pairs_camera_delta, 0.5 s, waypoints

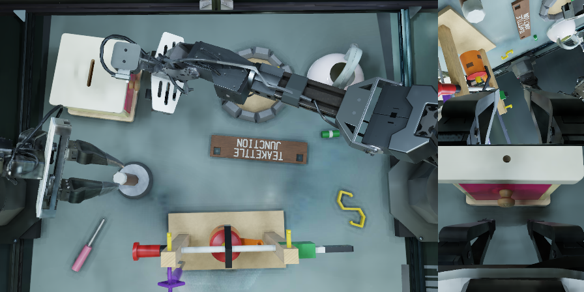R -143 -133 818, -52 2 85, 13 -99 11, 40. L -168 48 623, 86 10 51, 26 -93 -25, 28. Camera 858, 0 -12 -99

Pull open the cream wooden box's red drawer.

R: position x=-7 y=-1 z=-24 rotation rx=+0.0 ry=-2.8 rz=+0.6 grip=-1 | L: position x=-40 y=-64 z=-32 rotation rx=+10.4 ry=-19.0 rz=+8.5 grip=+1
